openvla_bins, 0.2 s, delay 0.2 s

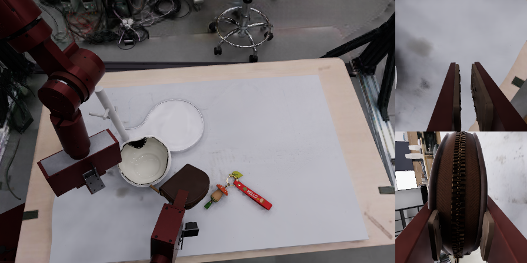R -35 152 625, 23 -62 75, -12 75 65, 18. L -240 125 635, -12 62 78, -77 44 -47, 8. Camera 736, 1 -43 -90

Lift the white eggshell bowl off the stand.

128 128 128 128 128 128 14 148 114 123 131 128 107 105
